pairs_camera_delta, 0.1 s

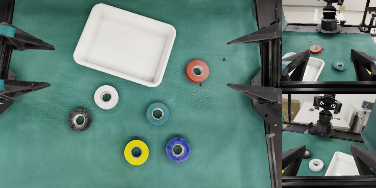R 175 -56 390, -100 -2 -5, 2 -100 2, 70. L -182 -55 398, 99 4 10, -2 97 -25, 70. Camera 678, 3 -19 -98

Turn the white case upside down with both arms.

R: position x=-1 y=-2 z=+5 rotation rx=+1.3 ry=+1.0 rz=+0.3 | L: position x=-1 y=-2 z=+3 rotation rx=+1.9 ry=+0.0 rz=-0.3
